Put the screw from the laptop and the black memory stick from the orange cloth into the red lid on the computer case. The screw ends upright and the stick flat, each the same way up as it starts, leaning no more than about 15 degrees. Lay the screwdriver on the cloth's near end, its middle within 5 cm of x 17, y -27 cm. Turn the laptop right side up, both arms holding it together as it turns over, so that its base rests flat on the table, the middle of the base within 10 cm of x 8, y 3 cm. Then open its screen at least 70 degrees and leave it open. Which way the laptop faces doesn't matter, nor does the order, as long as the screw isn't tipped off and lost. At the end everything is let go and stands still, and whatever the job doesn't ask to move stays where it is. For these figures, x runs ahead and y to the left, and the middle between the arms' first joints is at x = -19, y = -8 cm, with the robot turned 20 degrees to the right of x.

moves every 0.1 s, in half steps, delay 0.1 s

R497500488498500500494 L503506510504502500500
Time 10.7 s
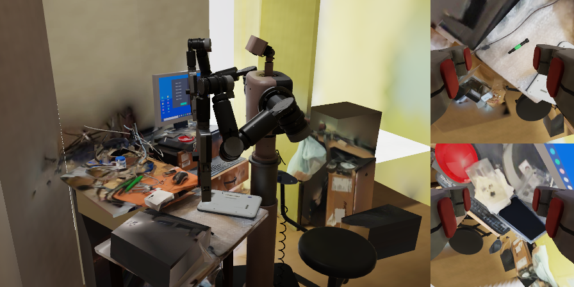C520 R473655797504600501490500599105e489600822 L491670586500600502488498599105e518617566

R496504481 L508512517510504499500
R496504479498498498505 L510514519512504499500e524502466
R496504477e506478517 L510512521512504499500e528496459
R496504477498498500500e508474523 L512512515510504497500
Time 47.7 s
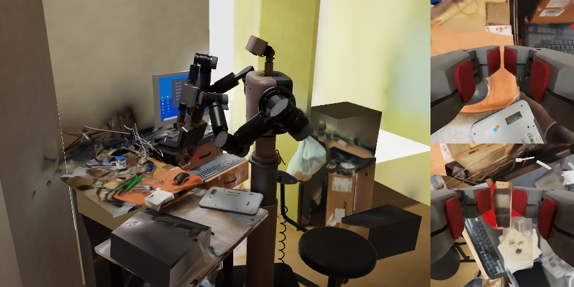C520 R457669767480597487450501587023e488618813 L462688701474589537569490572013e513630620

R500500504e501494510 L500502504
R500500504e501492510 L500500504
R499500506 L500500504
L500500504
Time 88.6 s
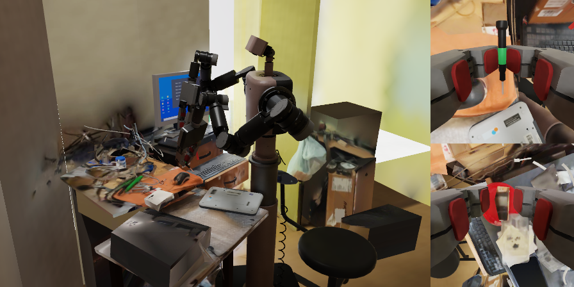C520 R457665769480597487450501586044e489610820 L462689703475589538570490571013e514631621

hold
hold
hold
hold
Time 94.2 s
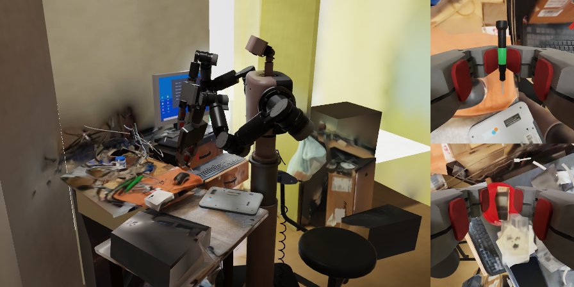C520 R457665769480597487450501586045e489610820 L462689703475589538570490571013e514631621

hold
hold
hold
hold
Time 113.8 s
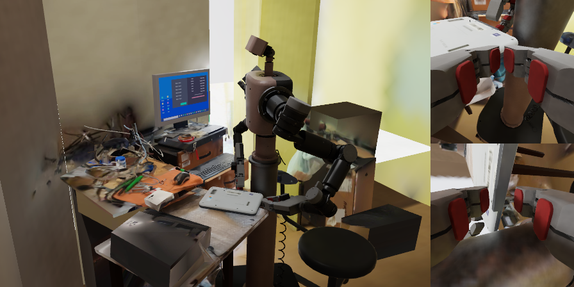C520 R535721692500546411500589546046e575663828 L563719656453535581586499551016e632638605

L490502503500498502500e495508512
L481500504
L483500506
L483500506502498500500
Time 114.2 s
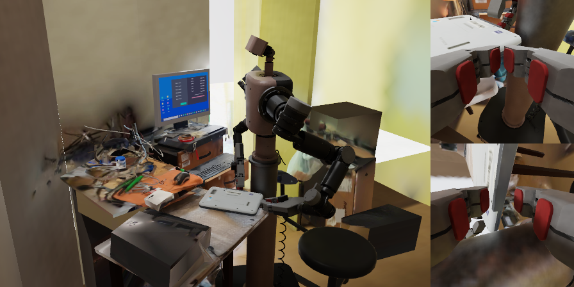C520 R535721692500546411500589546046e575663828 L561721657452535581586500551017e631640606

L479500508504494500500
L475498509504490502500
L473500509504490502500
L473500509504490502500
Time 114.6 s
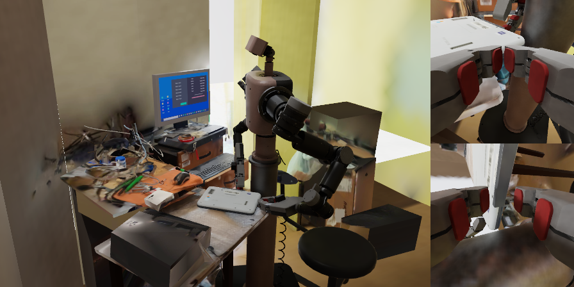C520 R535721692500546411500589546046e575663828 L557721658449533579584499554016e630641608

L473498509504488504500
L473498509504488504500
L483498504504494502500
L483500504504494502500
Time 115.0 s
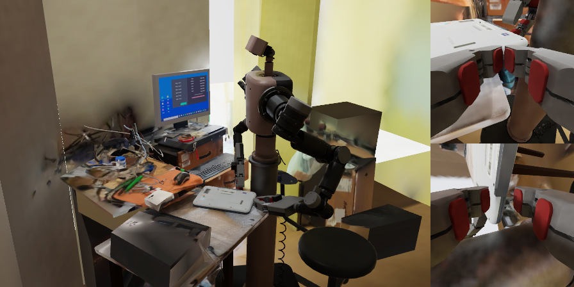C520 R535721692500546411500589546044e575663828 L552721660442530576579500561016e629642612

L475500507504490502500
L485500506502492500500
L485500506502492502500
L475498507504490504500
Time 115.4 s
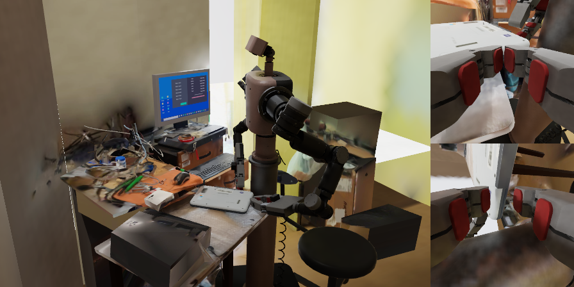C520 R535721692500546411500589546044e575663828 L548721662437527573576500565016e628643614

L481498504504494502500
L497492494
L502484484
L499476488
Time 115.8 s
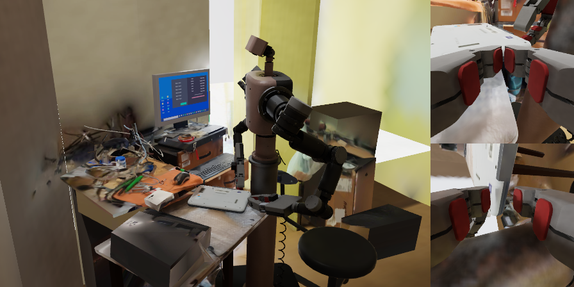C520 R535721692500546411500589546045e575663828 L545720662434525570573499569016e627643616

L497474494
L496474496
L496474496
L496472498
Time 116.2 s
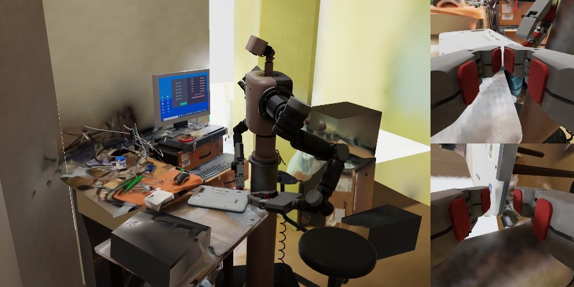C520 R535721692500546411500589546043e575663828 L544715660434525571573500568016e629641616

L498484498
L490494503
L477496510
L473496509
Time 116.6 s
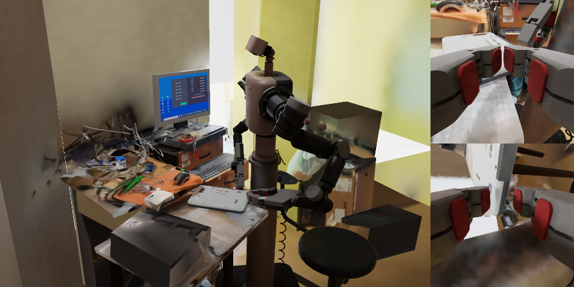C520 R535721692500546411500589546044e575663828 L543711660434525570573500569016e630639618

L475496509e502500500
L475496511e502500498
L475494511
L475496511
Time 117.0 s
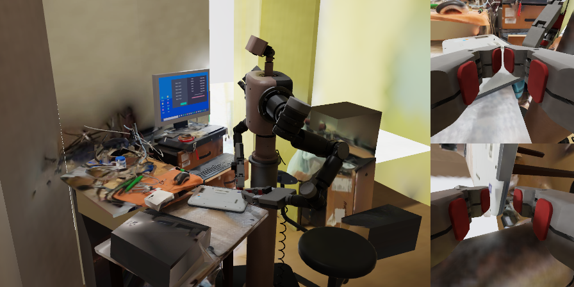C520 R535721692500546411500589546044e575663828 L537711662434525570573500569016e629640619

L481498508
L481496508
L477498512e499506494
L474500513502500502500e499508490
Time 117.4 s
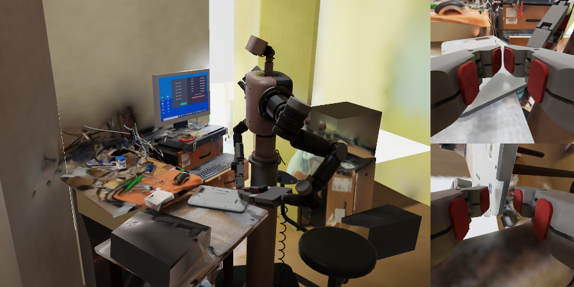C520 R535721692500546411500589546044e575663828 L532710664433525570572500569016e628641620

L476498516
L476498516
L476498514502500502500
L474500513e493514489
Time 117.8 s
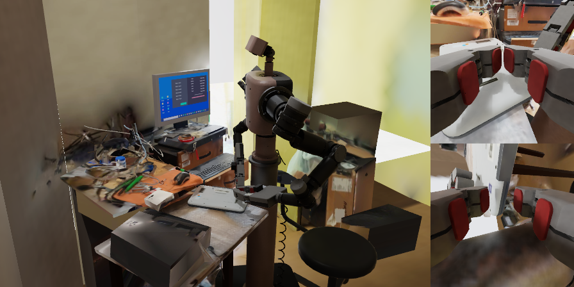C520 R535721692500546411500589546046e575663828 L528710667434524571573500569016e627642620

L477500512e495512485
L482498516504502502512
L480500518506502505512
L478500518504502504500
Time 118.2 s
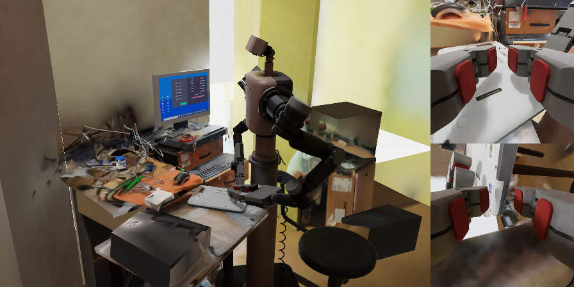C520 R535721692500546411500589546045e575663828 L522710670433521571573499569026e626645618

L478500518504502504500
L478502518504502504500
L476502518504502502500
L478500518506502503500e488518485
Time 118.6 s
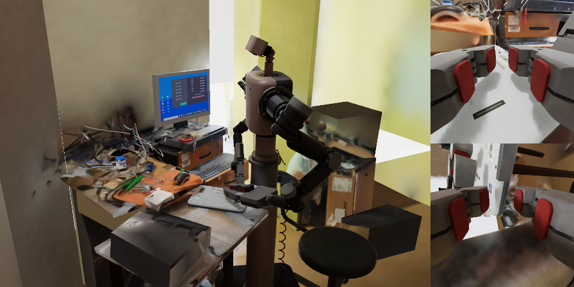C520 R535721692500546411500589546046e575663828 L517711674434518573574500567026e622650618

L480498516e490516481
L484500514504502504514
L484500514504502504514
L485502512502500502500
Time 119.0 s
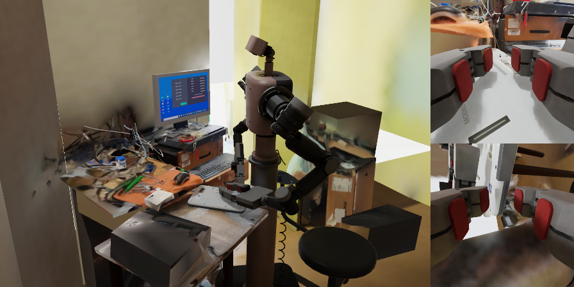C520 R535721692500546411500589546047e575663828 L514711677434514574575499567036e619653615

L487500511504500502500
L489500511
L489500509502500502500
L491498509e491510489
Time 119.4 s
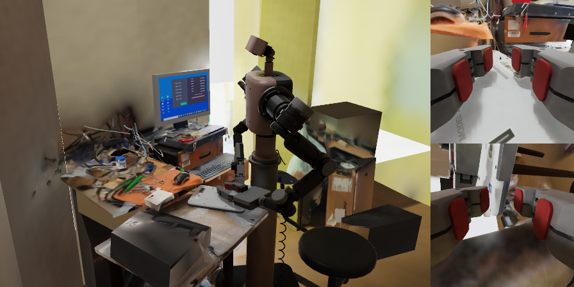C520 R535721692500546411500589546046e575663828 L511712679434512575575499566037e616655615

L491500507502502502500e491510487
L493500507
L491500505502500502500
L493500505
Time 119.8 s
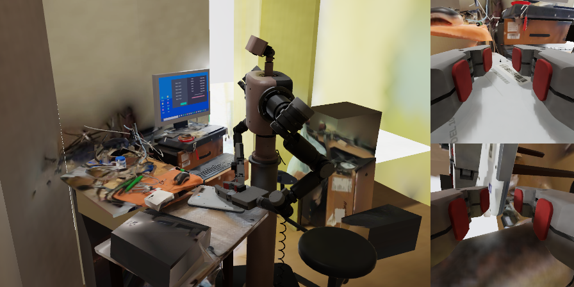C520 R535721692500546411500589546046e575663828 L509711681435510575576500566039e615657614

L493500505
L495498506502500502500
L496498504
L494500503
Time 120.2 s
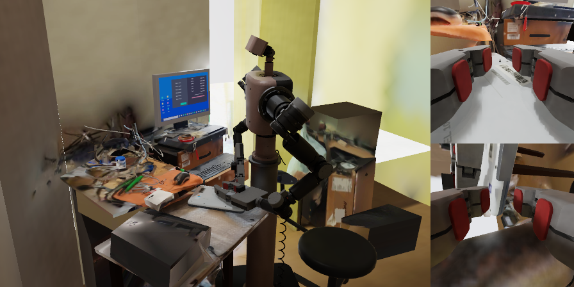C520 R535721692500546411500589546046e575663828 L508712682435508575576500565039e613658614

L496500504
L496500504e495506487
L496500504502502502500e495506487
L500500504
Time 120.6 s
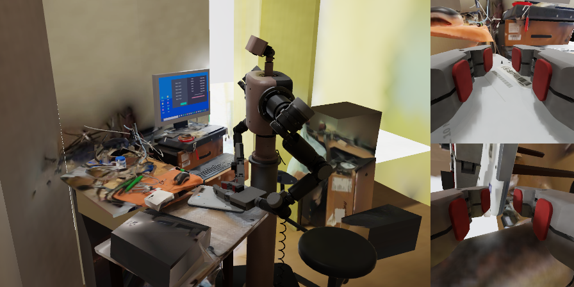C520 R535721692500546411500589546045e575663828 L507712683435508575576500566038e612659613

L494498503
L496498504
L496498504
L496500504
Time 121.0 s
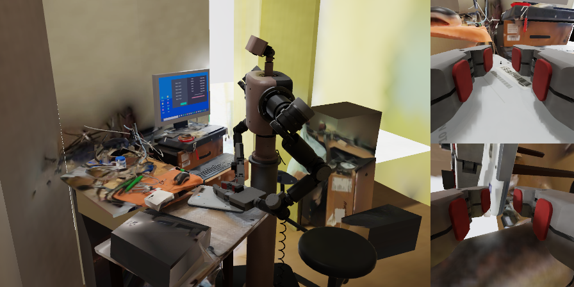C520 R535721692500546411500589546045e575663828 L507712683435507576576500565037e611659613

L496500504
L498498502502500500500
L498498500
hold
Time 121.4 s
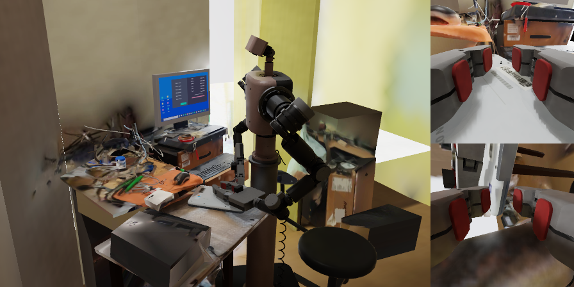C520 R535721692500546411500589546044e575663828 L506712684435507576576500565038e611660613

hold
hold
hold
hold
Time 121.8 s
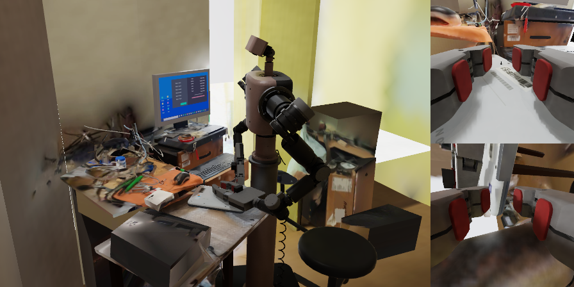C520 R535721692500546411500589546044e575663828 L506712684435507576576500565039e610660613

hold
hold
hold
hold
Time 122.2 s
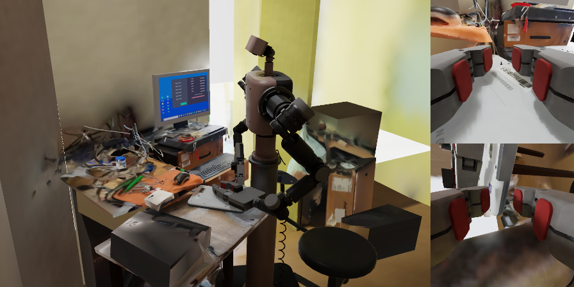C520 R535721692500546411500589546044e575663828 L506712684435507576576500565039e610660613

hold
hold
hold
hold
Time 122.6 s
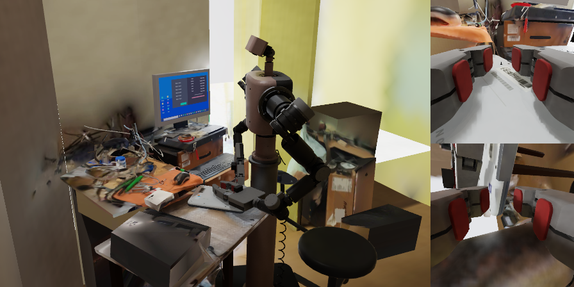C520 R535721692500546411500589546044e575663828 L506712684435507576576500565038e610660613

hold
hold
hold
hold
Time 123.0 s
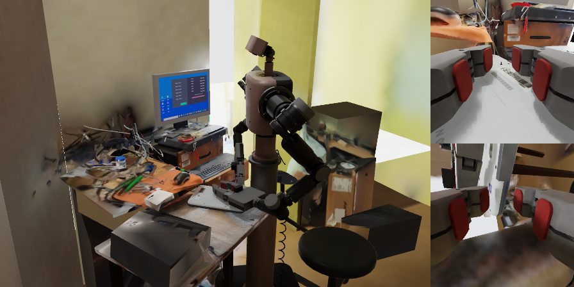C520 R535721692500546411500589546045e575663828 L506712684435507576576500565037e610660613

hold
hold
hold
hold
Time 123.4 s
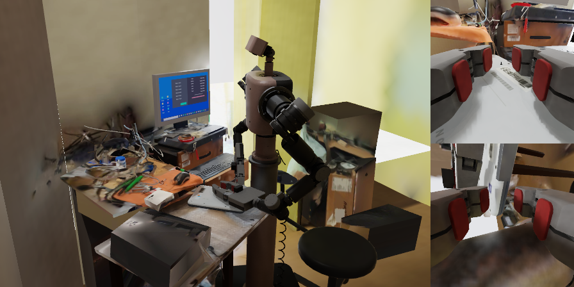C520 R535721692500546411500589546045e575663828 L506712684435507576576500565038e610660613

hold
hold
hold
hold
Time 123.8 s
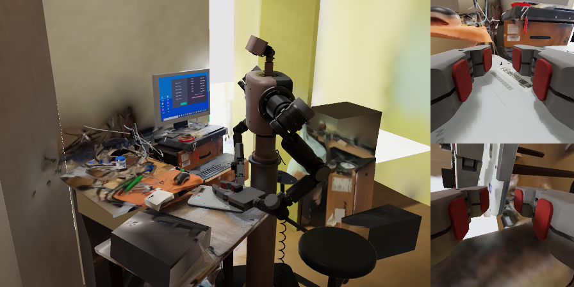C520 R535721692500546411500589546046e575663828 L506712684435507576576500565039e610660613

hold
hold
hold
hold
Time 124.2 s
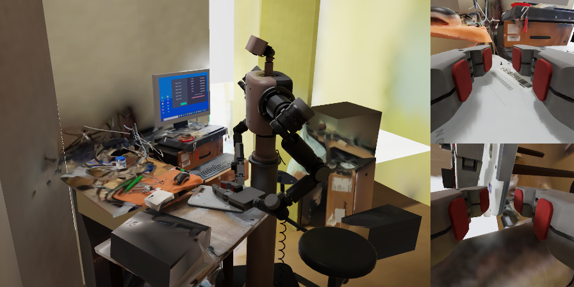C520 R535721692500546411500589546046e575663828 L506712684435507576576500565039e610660613

hold
hold
hold
hold
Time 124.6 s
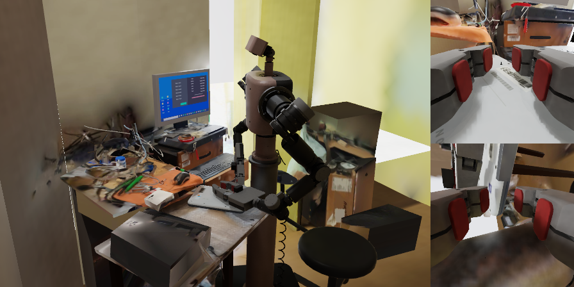C520 R535721692500546411500589546047e575663828 L506712684435507576576500565038e610660613

hold
hold
hold
hold
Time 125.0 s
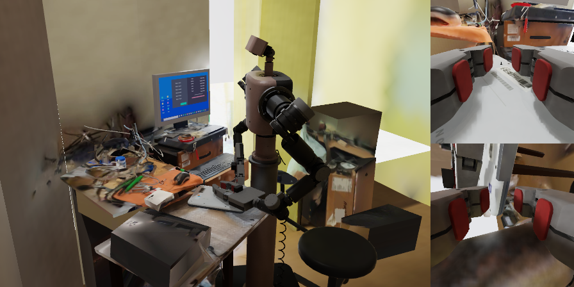C520 R535721692500546411500589546046e575663828 L506712684435507576576500565038e610660613

hold
hold
hold
hold
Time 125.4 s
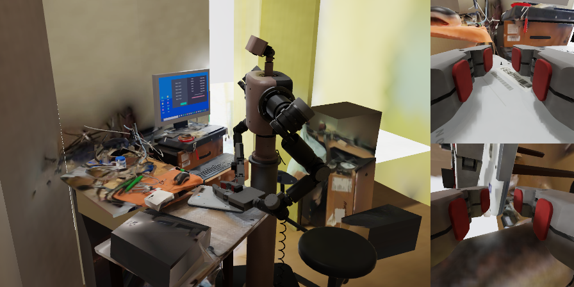C520 R535721692500546411500589546046e575663828 L506712684435507576576500565037e610660613

hold
hold
hold
hold
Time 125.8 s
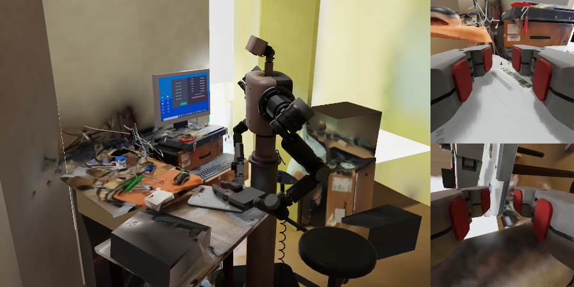C520 R535721692500546411500589546045e575663828 L506712684435507576576500565038e610660613

hold
hold
hold
hold
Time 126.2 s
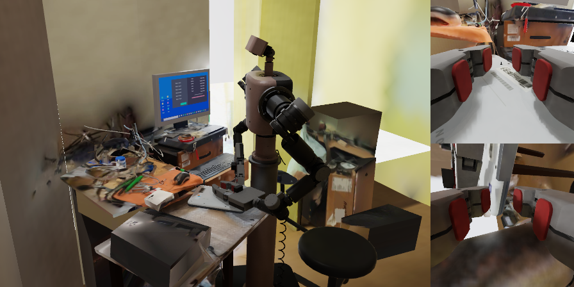C520 R535721692500546411500589546043e575663828 L506712684435507576576500565039e610660613

hold
hold
hold
hold
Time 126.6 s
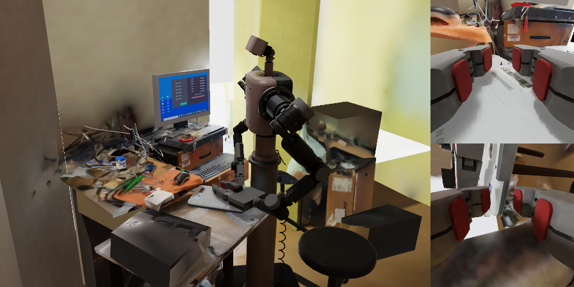C520 R535721692500546411500589546043e575663828 L506712684435507576576500565039e610660613

hold
hold
hold
hold
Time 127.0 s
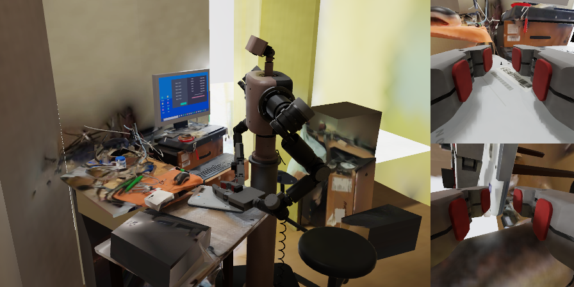C520 R535721692500546411500589546044e575663828 L506712684435507576576500565038e610660613

hold
hold
hold
hold
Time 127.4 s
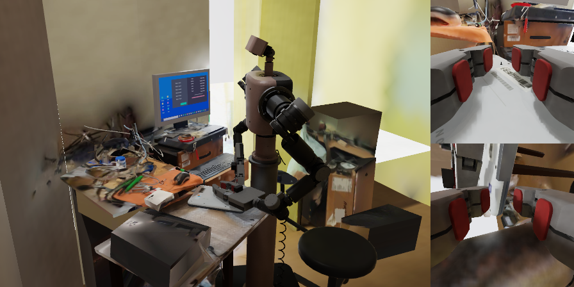C520 R535721692500546411500589546044e575663828 L506712684435507576576500565038e610660613

hold
hold
hold
hold
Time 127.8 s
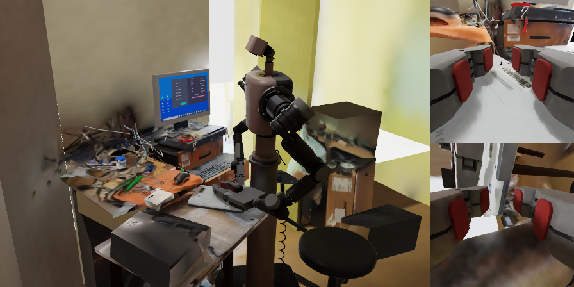C520 R535721692500546411500589546045e575663828 L506712684435506576576500565037e610660613

hold
hold
hold
hold
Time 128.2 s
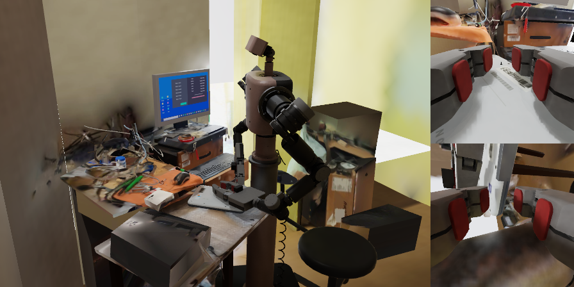C520 R535721692500546411500589546045e575663828 L506712684435506576576500565038e610660613

hold
hold
hold
hold
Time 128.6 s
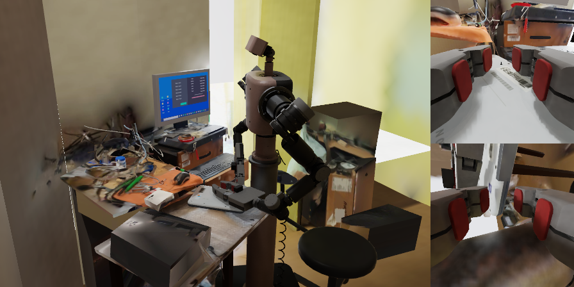C520 R535721692500546411500589546045e575663828 L506712684435506576576500565038e610660613

hold
hold
hold
hold
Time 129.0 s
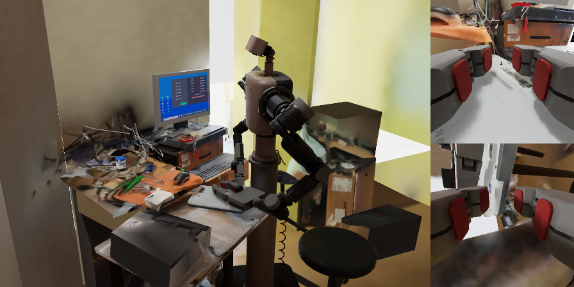C520 R535721692500546411500589546046e575663828 L506712684435506576576500565039e610660613

hold
hold
hold
hold
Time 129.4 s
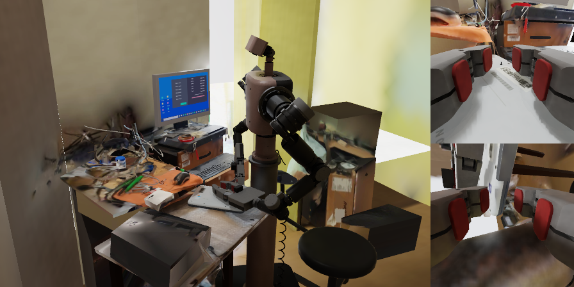C520 R535721692500546411500589546047e575663828 L506712684435506576576500565039e610660613

hold
hold
hold
hold
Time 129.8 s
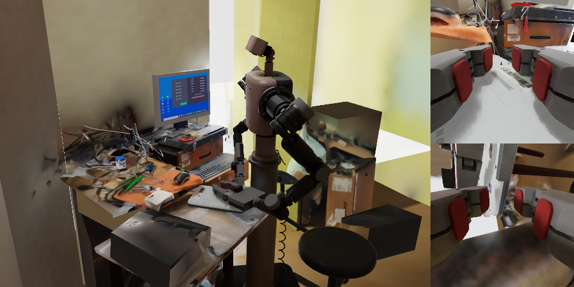C520 R535721692500546411500589546046e575663828 L506712684435506576576500565038e610660613

hold
hold
hold
hold
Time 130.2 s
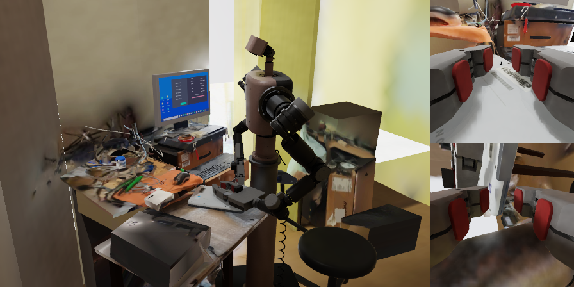C520 R535721692500546411500589546046e575663828 L506712684435506576576500565037e610660613

hold
hold
hold
hold
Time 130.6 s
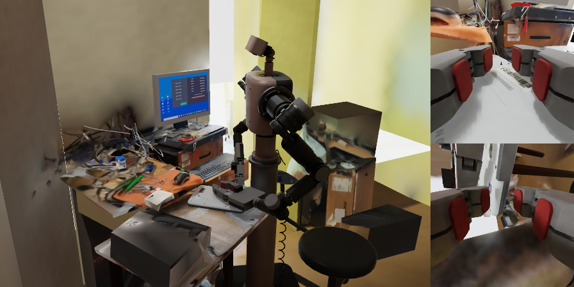C520 R535721692500546411500589546046e575663828 L506712684435506576576500565037e610660613

hold
hold
hold
hold
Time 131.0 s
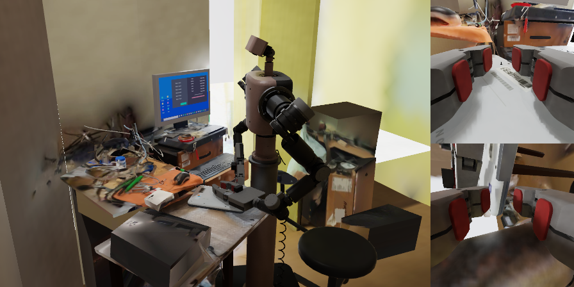C520 R535721692500546411500589546045e575663828 L506712684435506576576500565038e610660613

hold
hold
hold
hold
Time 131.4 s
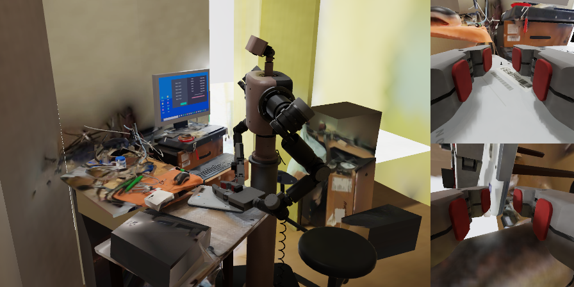C520 R535721692500546411500589546045e575663828 L506712684435506576576500565039e610660613

hold
hold
hold
hold
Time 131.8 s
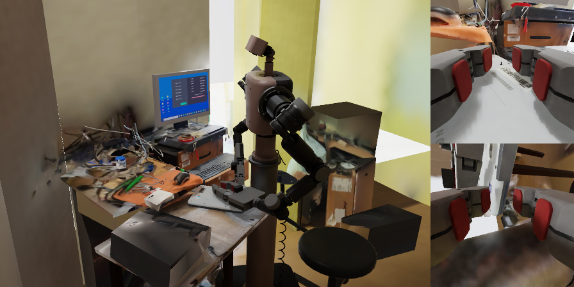C520 R535721692500546411500589546043e575663828 L506712684435506576576500565039e610660613

hold
L500502502
L498502504
L496500504
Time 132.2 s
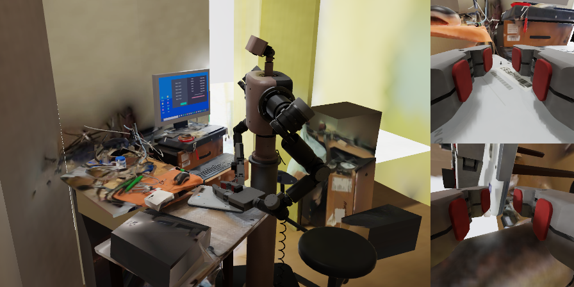C520 R535721692500546411500589546044e575663828 L506712684435507576576500565039e610660613

L498502504
L498502504
L498502504
L498502504
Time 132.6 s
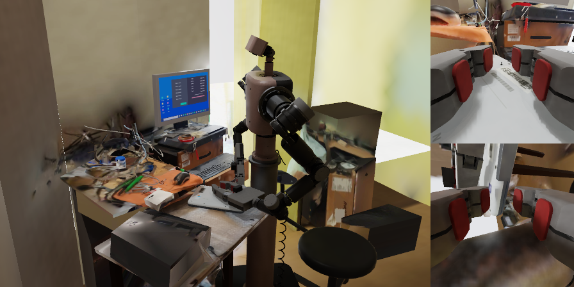C520 R535721692500546411500589546044e575663828 L505712685435506576576500565037e610660613

L498502504
L498502504
L498502504
L498502504
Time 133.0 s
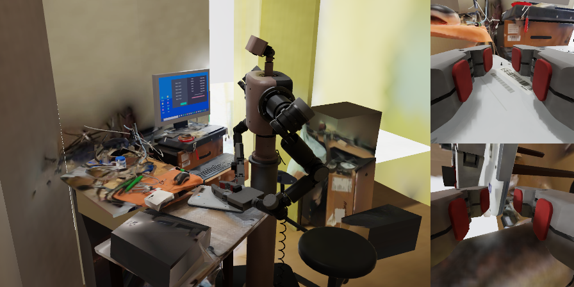C520 R535721692500546411500589546044e575663828 L505712685435506576576500565037e609661613

L498502504
L496502504e497504490
L498502504e499504490
L499500506
